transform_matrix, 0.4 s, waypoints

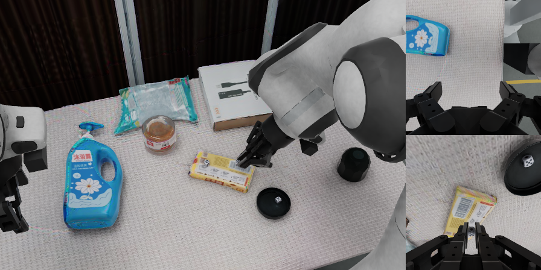R 470 -202 74, 10 53 -84, -98 22 2, 10. L 324 247 296, -3 -1 -100, -100 -1 3, 85. Camera -111 45 949, 61 -15 -78, -24 -97 0
right matrix: -0.197 -0.975 0.100 0.470 -0.817 0.220 0.534 -0.202 -0.543 0.024 -0.840 0.074; gripper: 0.010
left matrix: 0.015 -0.999 -0.033 0.324 -1.000 -0.015 -0.013 0.247 0.013 0.033 -0.999 0.296; gripper: 0.085

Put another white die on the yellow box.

right matrix: -0.180 -0.977 0.111 0.467 -0.831 0.212 0.515 -0.205 -0.527 0.001 -0.850 0.050; gripper: 0.000
